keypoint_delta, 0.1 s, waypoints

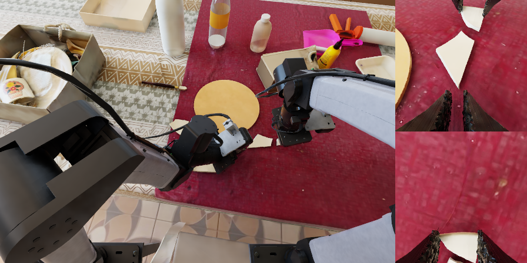R 255 518 251, 27 96 8, 14 4 -99, 33. L 124 528 219, 83 47 30, 36 -2 -93, 13. Camera 551, 1 89 46, 100 -1 0

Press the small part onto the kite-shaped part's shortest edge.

R500498501508498495505498508 L505501503498499507500499499
